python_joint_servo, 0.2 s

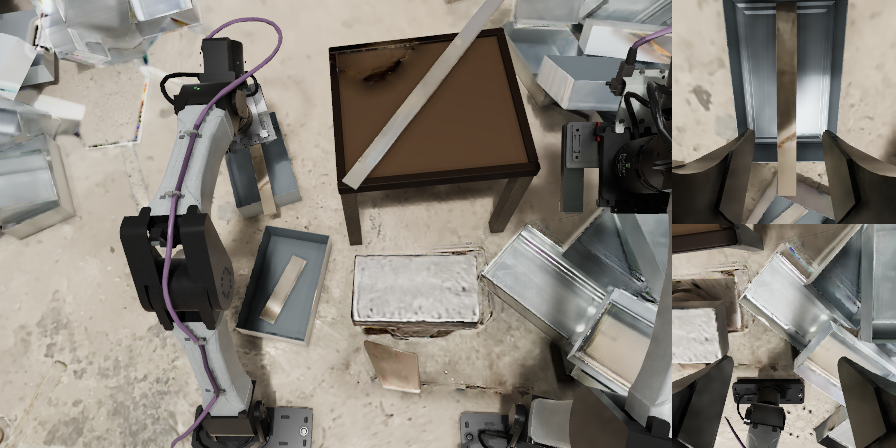R joints -12 86 111 -88 -5 -10, 274 -271 316, 45 -1 -89, -2 -100 0, 87. L joints 2 119 106 -47 -8 -14, 491 252 138, 49 16 -86, 30 -95 0, 56. Camera -9 -3 884, 40 10 -91, 4 -99 -10
right.servo_j([-0.210, 1.506, 1.929, -1.537, -0.087, -0.177])
right.gripper.move(0.087)
left.servo_j([0.039, 2.079, 1.848, -0.818, -0.144, -0.237])
left.gripper.move(0.056)

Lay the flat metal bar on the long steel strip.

left.servo_j([0.040, 2.083, 1.816, -0.749, -0.141, -0.236])
